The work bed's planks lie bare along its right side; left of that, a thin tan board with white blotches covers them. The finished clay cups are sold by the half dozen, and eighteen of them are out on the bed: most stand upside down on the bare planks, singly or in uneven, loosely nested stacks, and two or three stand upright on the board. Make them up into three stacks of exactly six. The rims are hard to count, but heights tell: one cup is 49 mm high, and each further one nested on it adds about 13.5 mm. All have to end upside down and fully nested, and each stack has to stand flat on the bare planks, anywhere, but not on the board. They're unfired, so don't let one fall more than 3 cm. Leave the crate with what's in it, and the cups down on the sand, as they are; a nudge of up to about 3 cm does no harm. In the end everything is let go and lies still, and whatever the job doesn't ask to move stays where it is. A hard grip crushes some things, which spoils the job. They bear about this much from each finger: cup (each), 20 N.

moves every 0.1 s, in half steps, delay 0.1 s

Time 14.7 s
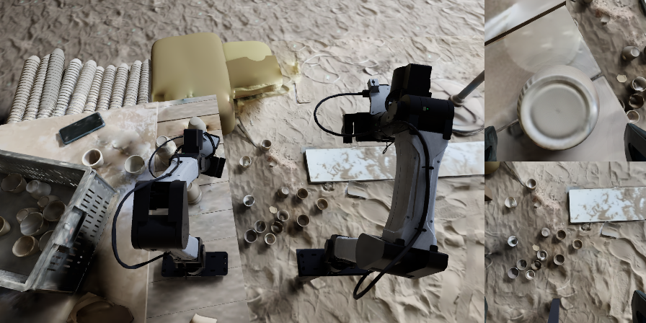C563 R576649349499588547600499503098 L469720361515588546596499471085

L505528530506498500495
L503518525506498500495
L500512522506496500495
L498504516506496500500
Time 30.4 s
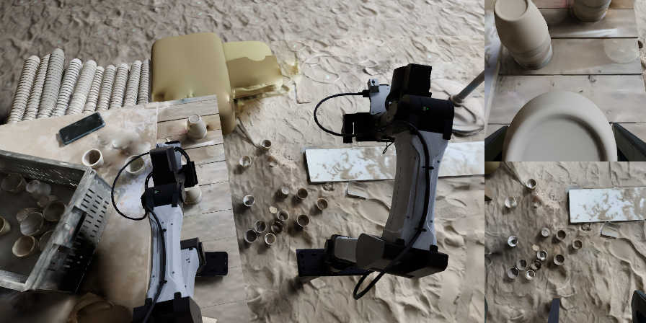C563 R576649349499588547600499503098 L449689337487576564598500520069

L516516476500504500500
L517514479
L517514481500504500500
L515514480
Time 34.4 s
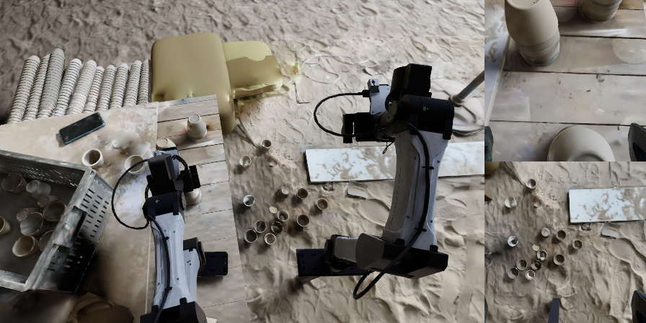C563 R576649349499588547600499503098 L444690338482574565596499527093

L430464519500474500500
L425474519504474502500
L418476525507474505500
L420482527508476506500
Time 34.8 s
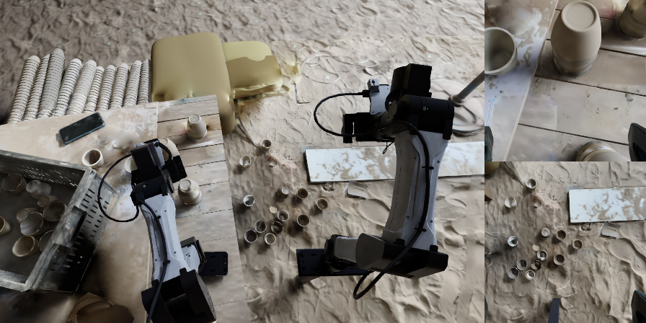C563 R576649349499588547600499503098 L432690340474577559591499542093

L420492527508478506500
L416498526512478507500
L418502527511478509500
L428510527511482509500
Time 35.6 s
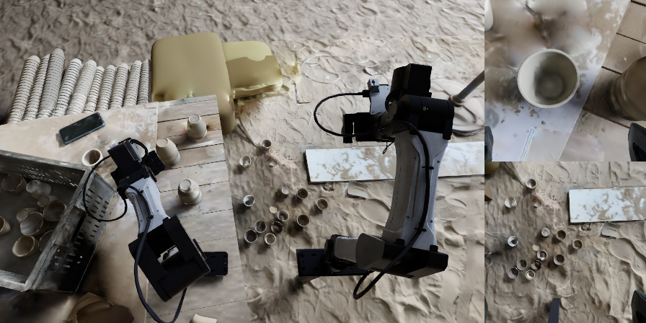C563 R576649349499588547600499503098 L412698345462575555582499557093

L477508510505494504500
L481510509503496503500
L483512510
L484514508
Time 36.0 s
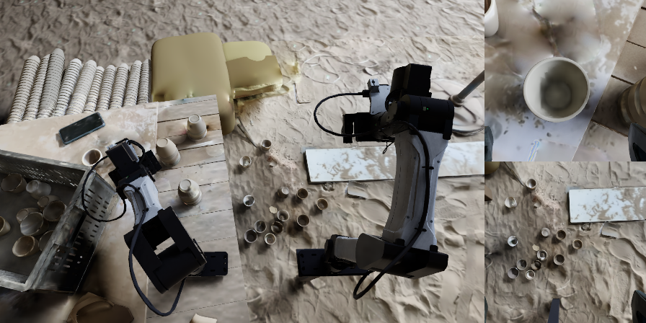C563 R576649349499588547600499503098 L409700346461573555581499559093

L485512509
L486512507
L487512505
L490508503
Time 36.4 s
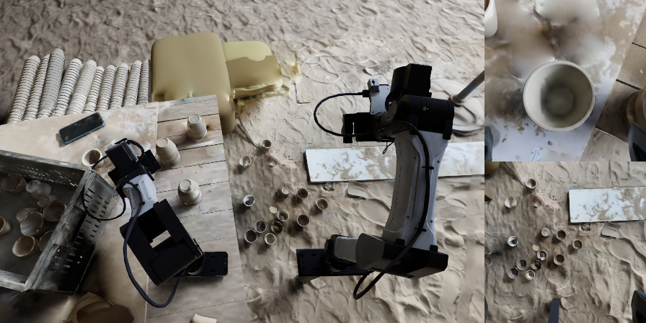C563 R576649349499588547600499503098 L408702348460573555581499559093

L493504501
hold
hold
hold
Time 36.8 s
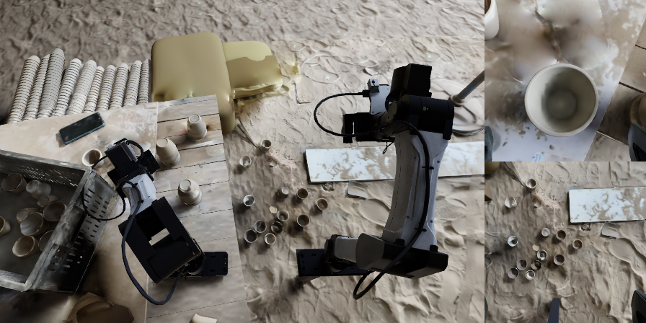C563 R576649349499588547600499503098 L407702348460573556581499559093

hold
hold
hold
hold
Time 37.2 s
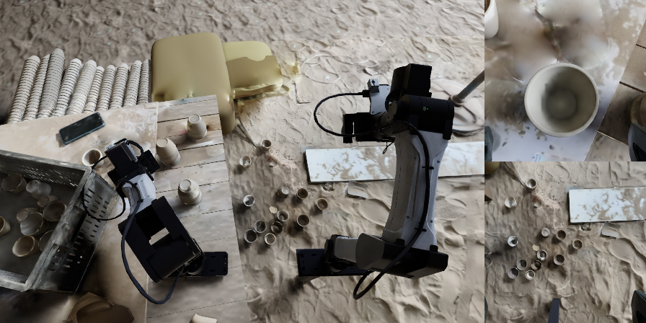C563 R576649349499588547600499503098 L407702348460573555581499559093

hold
L491514511500498500495
L485528522500498500495
L479538530500498500495
L476532533503498503495
L475516535507498505495
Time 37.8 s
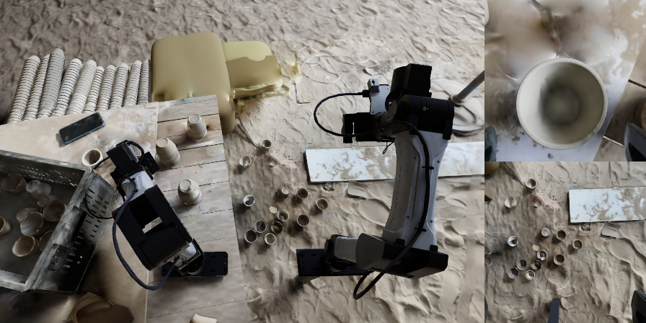C563 R576649349499588547600499503098 L405711350462576553581499559086

L475506535508498508495
L478498532508498508495
L479492530508498508495
L483484525508498506500
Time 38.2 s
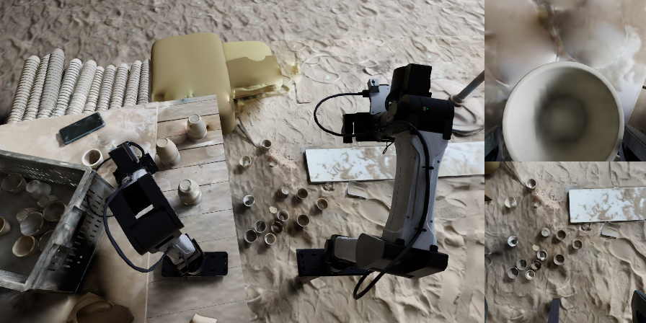C563 R576649349499588547600499503098 L403715352461575553580500560078

L486478523507498505500
L490476520507498505495
L491478518505498504495
L491482516505498504495
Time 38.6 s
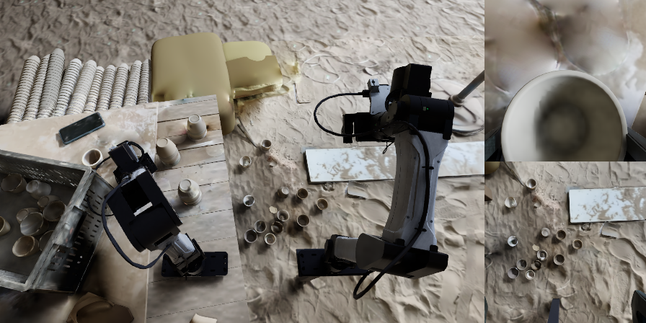C563 R576649349499588547600499503098 L402715353460574554580500560073

L492482514505498504495
L493484512504498502495
L495490507504498502495
L498494504
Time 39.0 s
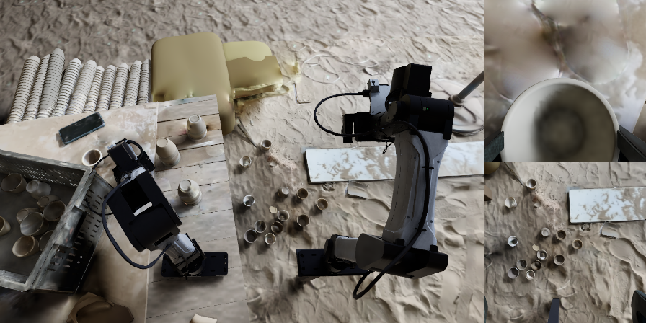C563 R576649349499588547600499503098 L401713355459573555580500561068

hold
hold
L501498503500502500508
hold
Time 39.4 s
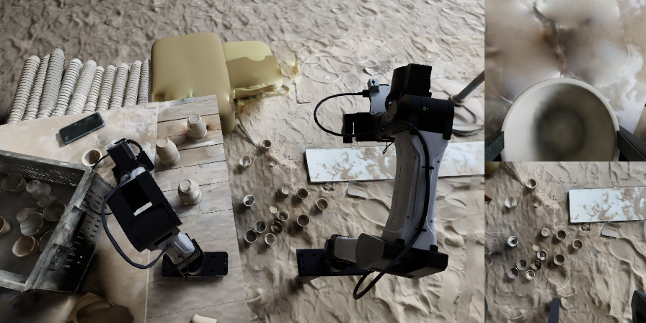C563 R576649349499588547600499503098 L401713354459573554579500561068

R494500530507500503500 L502476505
R488498560512502507500 L503456508501502498500
R487498564514502508500 L503454508
R480500580517502511500 L509440515507502494500
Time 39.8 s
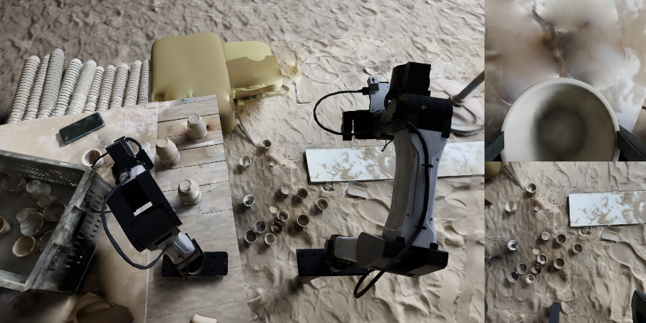C563 R576650354499587550600500503098 L400709356459573554579500561068

R475494587523502514500 L517438518509502489500
R469492597526502515500 L522432524509502482500
R473494576519500512500 L521448517509502484500
R470496578518500514500 L527450524511502479500
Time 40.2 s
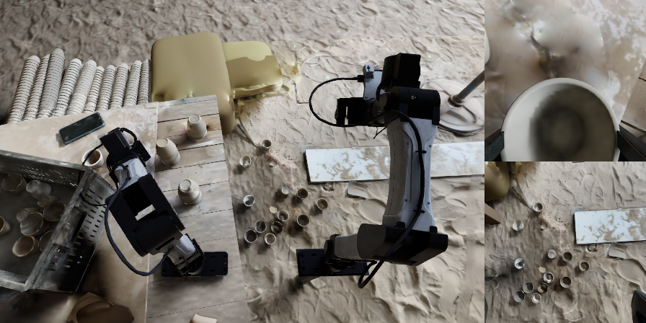C563 R573649365496582557600504502098 L400700360461572557579494561068

R466496583521500517500 L535452530511504472500
R460492596525500519500 L540442540513504469500
R468494578519500517500 L534454533512504475500
R464494578519500517500 L537464530510504471500
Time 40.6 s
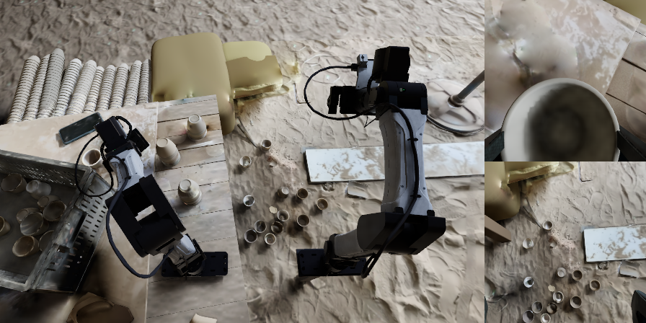C563 R569649376491577564600509503098 L403690367468570563578482560068

R458492580522500520500 L542476528506504466500
R449490592526498521500 L545464538508504460500
R459492574521498517500 L536472532508504469500
R457496573520498519500 L540474529507504468500
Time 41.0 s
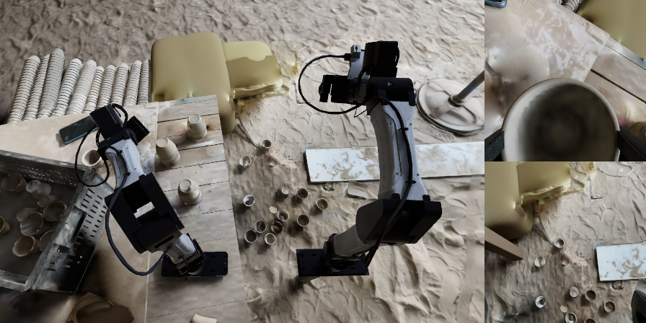C563 R563649387486570570599516504098 L407684373477570567575469558068

R451494577521496522500 L542480528504504463500
R441494586522494524500 L548470537506504459500
R451496571518496520500 L538476529505504467500
R446494569519496521500 L541476526505504467500
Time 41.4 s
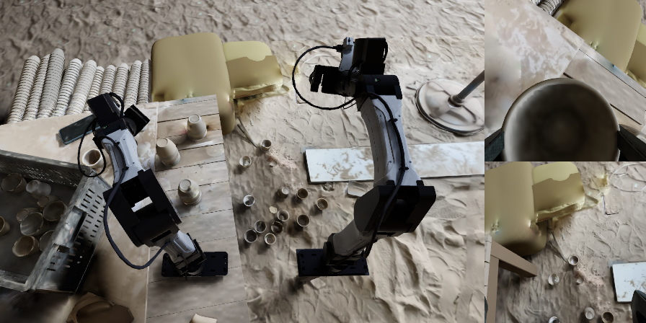C563 R557650397479563575597524507098 L411679378486570570570457556068

R441486569523494523500 L546478525502506464500
R429486577526492526500 L549474533503506460500
R444494561519494521500 L541480526503506467500
R441498560519494523500 L545480523503506467500
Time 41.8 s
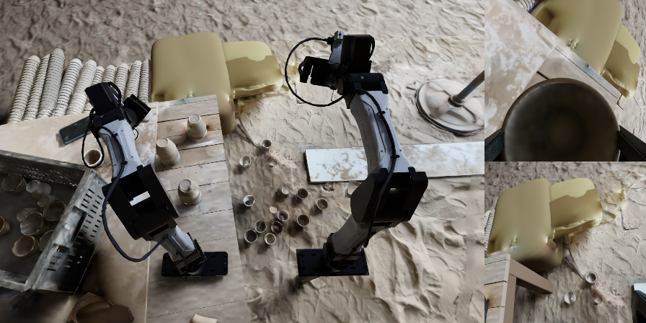C563 R549649406472554579594532512098 L415674384496568573564446554068

R434494560520492525500 L547482522500506463500
R422490568523490529500 L552474530502506460500
R437494552519492523500 L545482523501506466500
R435494549518490525500 L546484519499506465500
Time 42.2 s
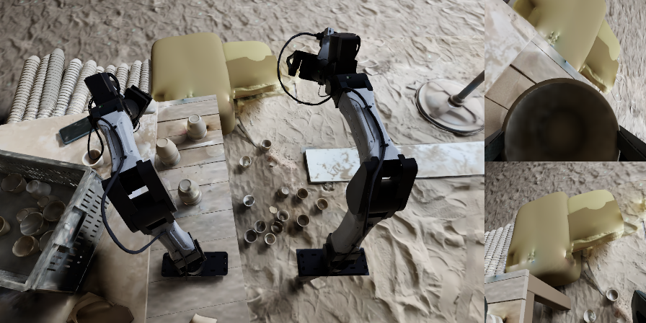C563 R540650413465545582590540517098 L419669389506567574556436553068

R429488546522490526500 L548484520498506462500
R416488552523486529500 L552480526500506459500
R404496549521484533500 L558478528499508456500
R402500544520482534500 L561478525497508454500
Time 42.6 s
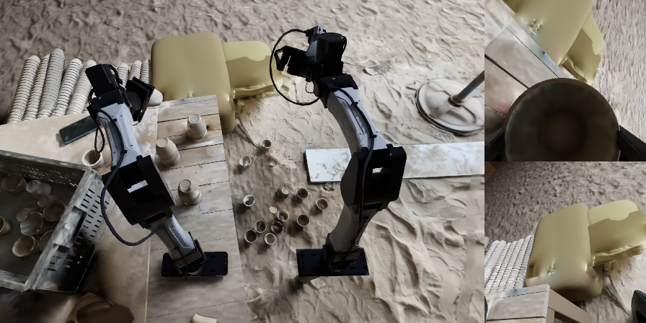C563 R529650420456534583584548524098 L424666393516564575546428552068

R409492538521484533500 L560480522496508453500
R406490528522482535500 L561484521494508452500
R405490521522480535500 L563486520492508451500
R409492517520480534500 L560488516493508454500
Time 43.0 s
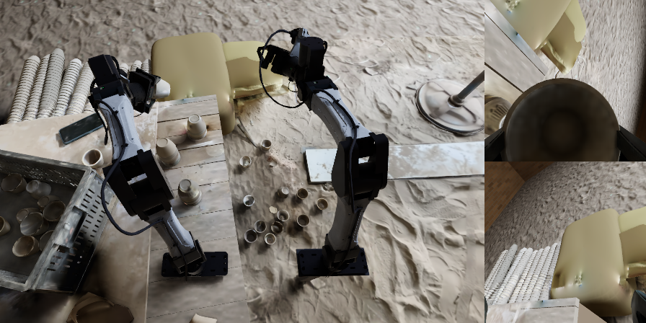C563 R516651425446521581574558535098 L431662398528561574533421552068

R407496510519478534500 L561490514491510453500
R404498502519478534500 L562490512490510451500
R413498497518478531500 L557488513490510455500
R410500487519476534500 L561492510489510454500
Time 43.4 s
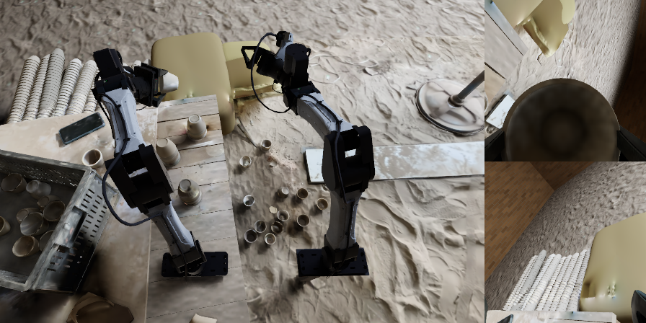C563 R502652426436507576561565545098 L438661402540556572519418553068

R411504481518474535500 L563494509487512452500
R422504479516476530500 L558494506488512456500
R420508469514474529500 L558498506486512455500
R419508460515472532500 L559498505485512453500
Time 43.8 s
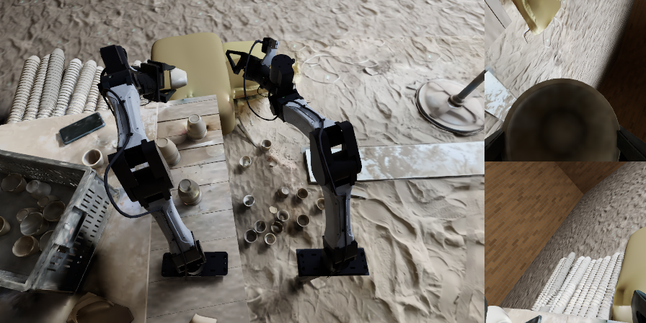C563 R489654424428494569546570555098 L445660405551551569506418557068

R428506460514474529500 L555498503486512455500
R430514454512474529500 L556500501485514457500
R438516451511474526500 L551498502486514460500
R448514453510476523500 L545496501487512462500
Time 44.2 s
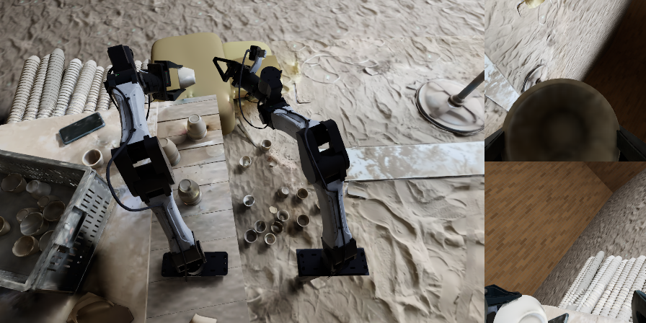C563 R478655418422480559529572563098 L451661407562546564494422562068

R457512458509480521500 L540496497490512466500
R466514462508482516500 L534496497491510470500
R472514467507486514500 L529498497494510474500
R475516470504488510500 L528502496492510477500
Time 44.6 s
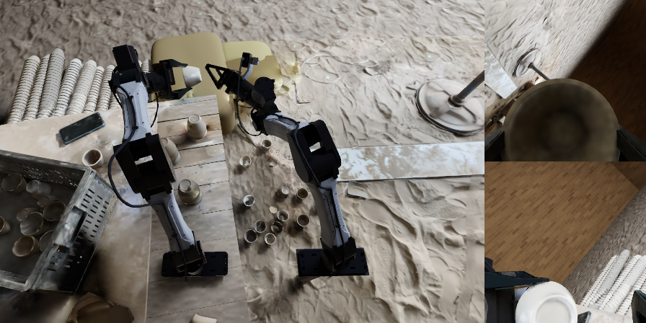C563 R473656413419471551517572567098 L455661407567542561486426566068

R478520474503488510500 L526504495493510480500
R479522476501490507500 L524506495493510480500
R481526479501490507500 L522502494495510481500
R481528479500490506500 L522502494494510482500
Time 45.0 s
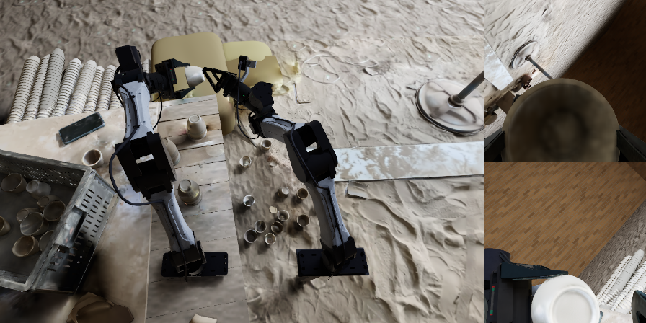C563 R470655410418467547512571570098 L457661408570539559483428567068

R481528479500490504500 L522504494494510482500
R483526484498492504500 L520506493495510485500
R486524488499494502500 L516502492497508486500
R490522492 L514500493498508488500
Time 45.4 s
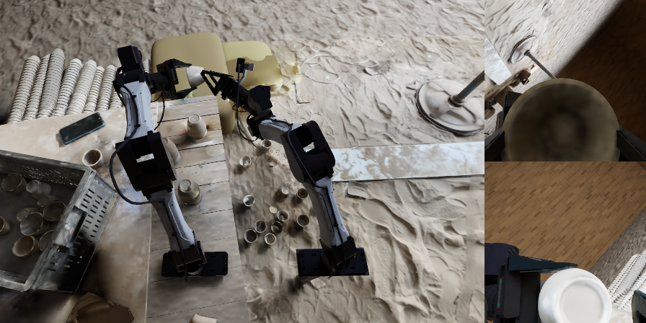C563 R469656408418465545508571570098 L458661408572538558482429568068

R492522492 L514502493498508488500
R492524494 L513502490496508488500
R492524494 L512504492496506490500
R492524494 L508508492496504494500
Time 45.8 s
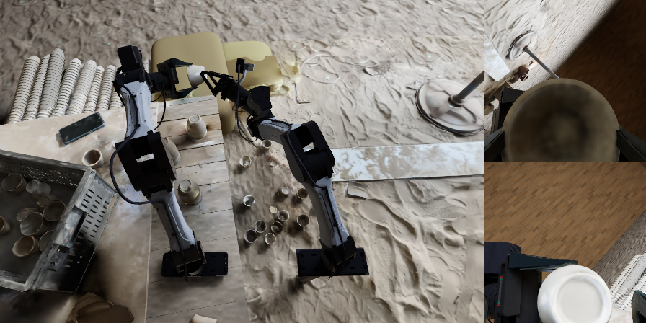C563 R469657408418465544507571571098 L459660408574536557482429568068

R493518495 L504510495495502496500
R497506497 L503510497
L502508496
R502496501 L502506496
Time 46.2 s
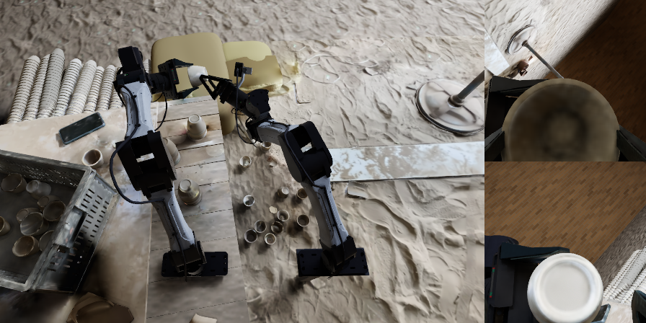C563 R468659407417466544507571570098 L459661407575535556481430569068

R502496501 L501504498
hold
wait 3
R477502503500502500495
R452506506500502500495
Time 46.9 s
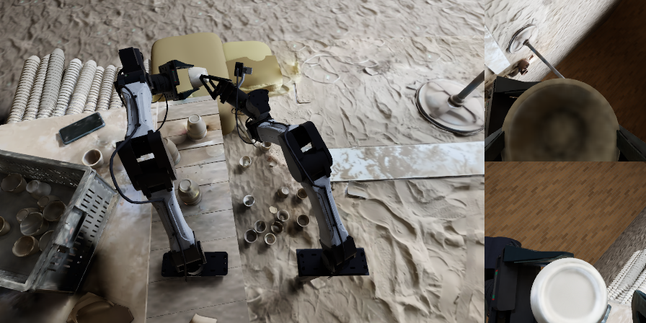C563 R468659407417465543507571570096 L460662407575535555481431570068

R435508510500502500495
R428510512500502500495
R446510515498504499495
R466508520498508499495
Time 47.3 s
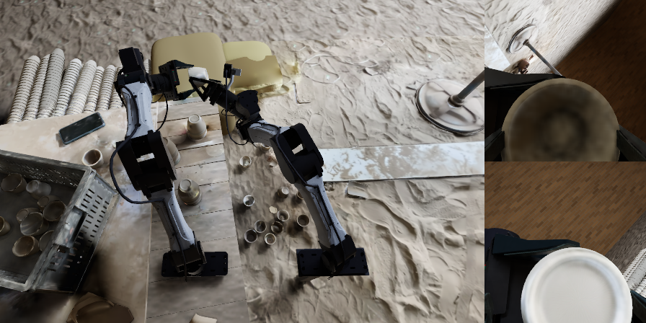C563 R456661406416464540504571571089 L460662407575535555481431570068

R485504520498510499495
R496498520499508497495
R498496514501508498495
R499494513501506498495
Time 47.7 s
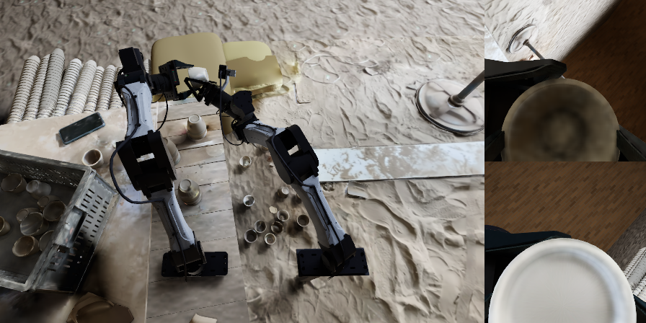C563 R455662407416465542505572570082 L460662407575535555481431570068

R499492513500506500495
R499492513500506500495
R498494510502504501495
R500500506500502500495
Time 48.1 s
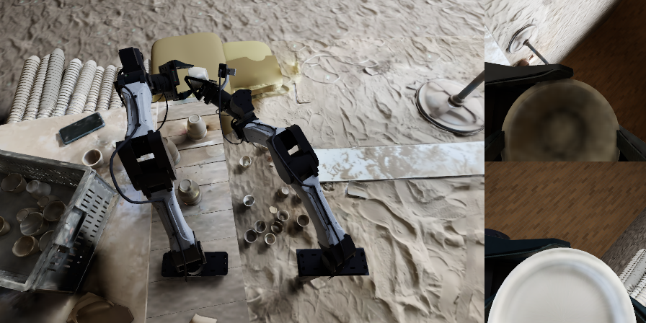C563 R455661408417465544507571570075 L460662407575535555481431570068

R499502502500502500495
R500502500500500500495
R500500500500500500495
R499500497500500500495
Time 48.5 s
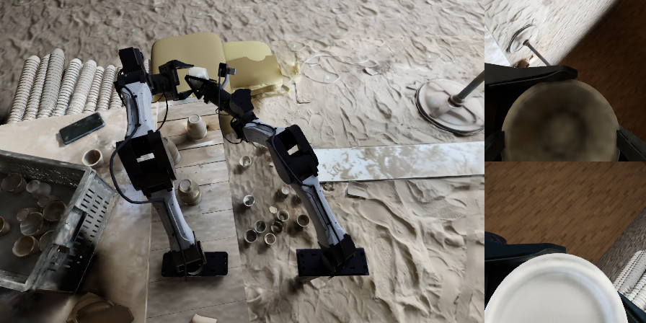C563 R455661409417465544507572569069 L460662407575535556481431570068

hold
hold
R499500497500500500508
hold
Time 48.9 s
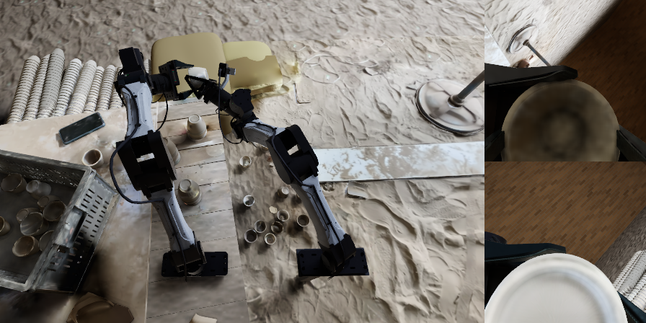C563 R455661409417465544507572569069 L460662407575535556481431570068

L498498499500500500525
L498498499500500500525
L500498500500500500514
hold
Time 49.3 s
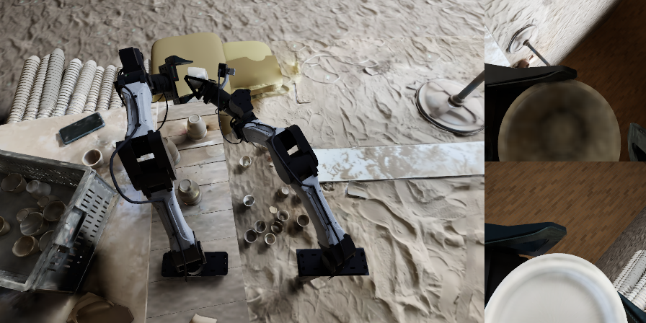C563 R454661408417466544507572569069 L460662407575535556481431570093

R504498502
R504500502
R510498502 L477504499
R519496501 L456506497
R529492503 L434514497501500503500
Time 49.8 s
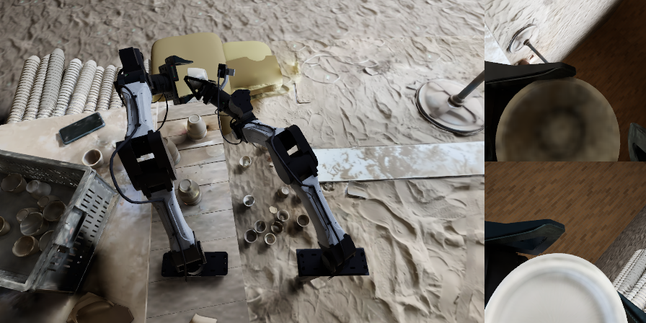C563 R454663408417467545508572568069 L459661407575536555481431570093

R534478501 L414528495500500504500
R534466506504500500500 L407542494501496513500
R536452508507502499500 L412550492500492522500
R519436512509504495500 L431566489494490530500
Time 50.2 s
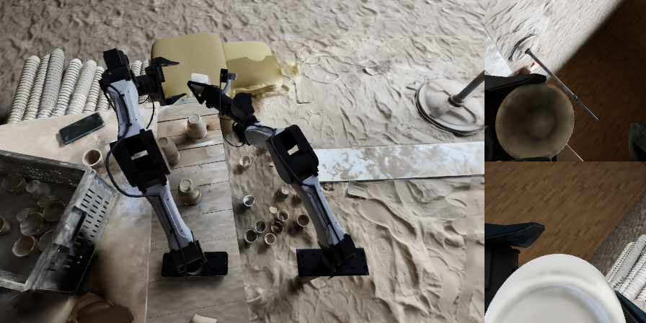C563 R457669410417471547511575566069 L445665407571540558482430570093

R503432514507508488500 L435578495490488539500
R497428507508504490500 L453568498492490531500
R491416511509508489500 L444576494488488534500
R485410515511512485500 L432580492488484539500
